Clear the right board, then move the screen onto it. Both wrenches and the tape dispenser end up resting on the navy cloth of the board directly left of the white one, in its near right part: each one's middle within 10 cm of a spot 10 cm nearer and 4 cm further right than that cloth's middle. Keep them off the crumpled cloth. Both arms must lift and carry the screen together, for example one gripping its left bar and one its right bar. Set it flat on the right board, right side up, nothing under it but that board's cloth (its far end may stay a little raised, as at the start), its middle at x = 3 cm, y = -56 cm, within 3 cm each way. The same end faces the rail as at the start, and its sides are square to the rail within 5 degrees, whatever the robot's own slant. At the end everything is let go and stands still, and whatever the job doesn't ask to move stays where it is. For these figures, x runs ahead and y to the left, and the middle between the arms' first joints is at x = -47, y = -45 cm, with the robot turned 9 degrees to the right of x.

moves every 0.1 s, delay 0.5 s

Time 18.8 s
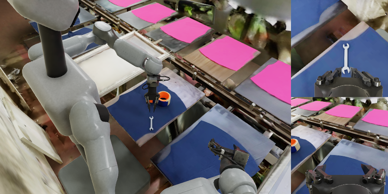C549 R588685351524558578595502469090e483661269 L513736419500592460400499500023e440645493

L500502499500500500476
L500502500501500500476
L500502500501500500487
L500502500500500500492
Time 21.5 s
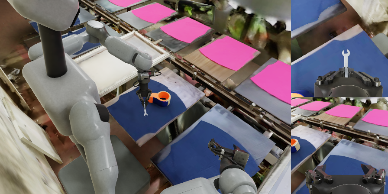C549 R588685351524558578595502469090e483661269 L494724432507592461403498478008e416643507

L453494545500487500492e424487496
L453495544500487499492
L453496545500487499492
L452497546500487500492
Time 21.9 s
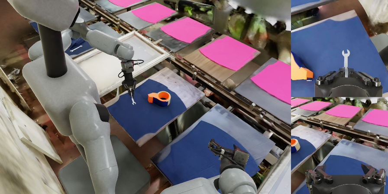C549 R588685351524558578595502469090e483661269 L477722449513592463408498462008e388641513

L453497546500486500492
L453497546500485500492
L453498547500485500492
L453498548500485500492
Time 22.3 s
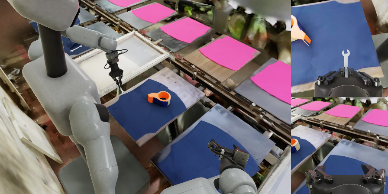C549 R588685351524558578595502469090e483661269 L454720471522592467418498442008e353637508

L453498549500484500492
L454498550501484500492
L455499549501480500492
L457499547500477500492e478484472
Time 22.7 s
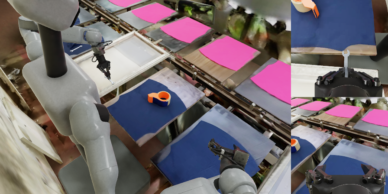C549 R588685351524558578595502469090e483661269 L437719488527592471430498428008e332636497

L459499545500472500492e481480474
L459500543501469501492
L460502539500469500492
L462502538500469500492
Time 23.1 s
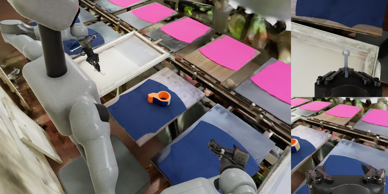C549 R588685351524558578595502469090e483661269 L417719507533592479450498413008e317633483

L462502539500468500492e492488484
L464502537500469500492e495485487
L461503536500469501492
L463502535500469501492
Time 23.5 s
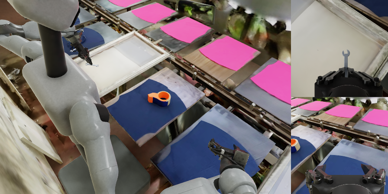C549 R588685351524558578595502469090e483661269 L401718525540592495491498400008e309628472

L463503536500469501492e505470502
L460504537500469502492
L455505540500469502492
L454504542500469501492
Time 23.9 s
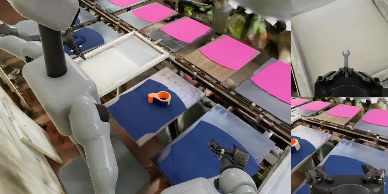C549 R588685351524558578595502469090e483661269 L387719541538592513538498407008e307623467

L454504543501469501492
L455505543501470501492
L456504543500469501492e513501520
L455503544500469501492e515502524
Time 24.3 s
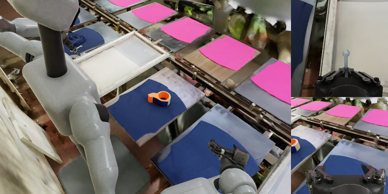C549 R588685351524558578595502469090e483661269 L372721556528592528576497435008e309616468

L453505546501470501492
L450507547500470501492
L457512542500470500492
L463516536501469500492e520527527
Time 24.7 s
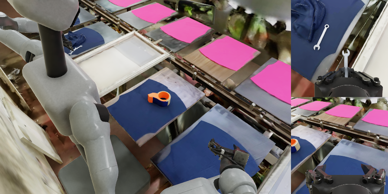C549 R588685351524558578595502469090e483661269 L351723576509592538598497482008e313617475

L478535522501482500492e520525524
L488553510501495501492
L493541501
L495521499
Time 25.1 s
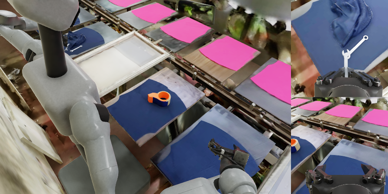C549 R588685351524558578595502469090e483661269 L335726592494592538598498520008e319623484

L495506502
L498506499
L500503500500500500516
L500502500499500500516
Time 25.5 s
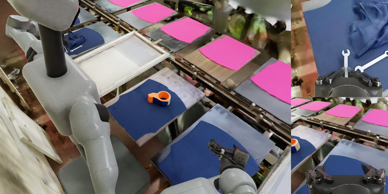C549 R588685351524558578595502469090e483661269 L331743597488592537594498535008e325632492

L500502499499500500513
hold
hold
hold
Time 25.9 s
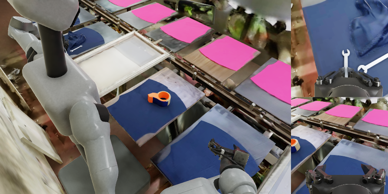C549 R588685351524558578595502469090e483661269 L329744598487592538593498536015e326634493

hold
hold
hold
hold
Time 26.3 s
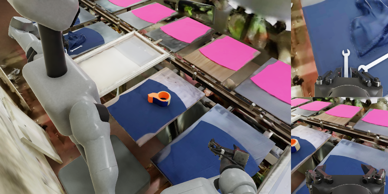C549 R588685351524558578595502469090e483661269 L329744598487592537593498536023e326633492

hold
L501491500
L501481500
L507459498
L513443493
L535451482502509499500
L552466471502517499500
L562483462500518499500e493465483
L562490461500517499500e498468489
L561495458500517500500
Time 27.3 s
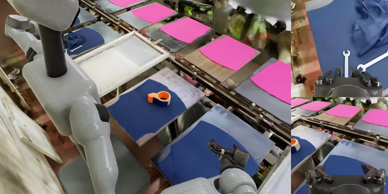C549 R588685351524558578595502469090e483661269 L332728595487592537594499535023e322625488

L560495459501516500500
L561494459500516500500
L561493460500516499500e504485498
L560491461501516499505e506485501
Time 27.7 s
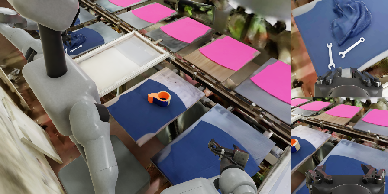C549 R588685351524558578595502469090e483661269 L355721580497591540599499512023e318615481

L558493460501517500505
L560494459501517500505
L560494460501516499500
L561493459500516499500e508508513
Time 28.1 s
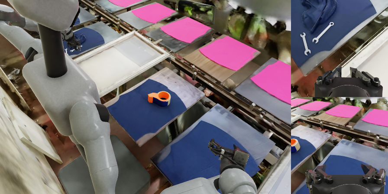C549 R588685351524558578595502469090e483661269 L376720565505591540600498492023e318610479

L559493459500516499500e510513516
L560494459501515499500
L559494460501513499500
L561493459500513499500
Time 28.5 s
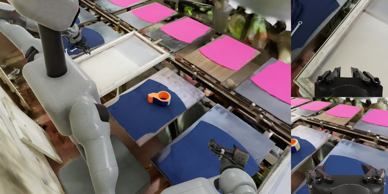C549 R588685351524558578595502469090e483661269 L400718549514591539595499470029e320611482

L560493460500513499500
L561492460500513498500
L561491461501513497500
L561491462501513497505
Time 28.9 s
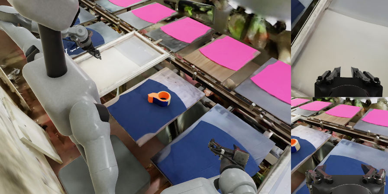C549 R588685351524558578595502469090e483661269 L423716532521591536587499451029e325624489

L559492461500512499505
L559493461500512499500
L558493463501512499500
L556495464501512499500
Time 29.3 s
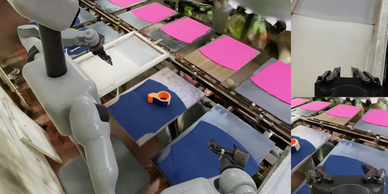C549 R588685351524558578595502469090e483661269 L447714515528591532577499436029e338651498

L556496465501512500500
L556500465501511500500e563493508
L557502465501511499500
L555506464500511499500
